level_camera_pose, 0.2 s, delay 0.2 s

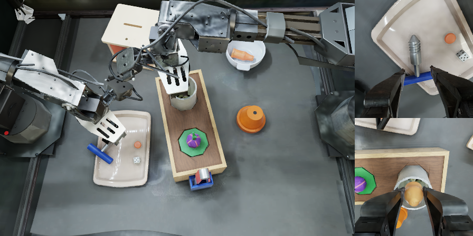R -19 533 299, 1 100 1, -16 0 99, 26. L -211 627 205, 0 100 0, 80 0 -61, 37. Camera 696, -3 93 37, 100 4 0
R495633325501600501484500599026 L447657301500600500580500439037

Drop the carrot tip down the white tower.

R497632326499600500485499599010 L447661302500600500582500442037
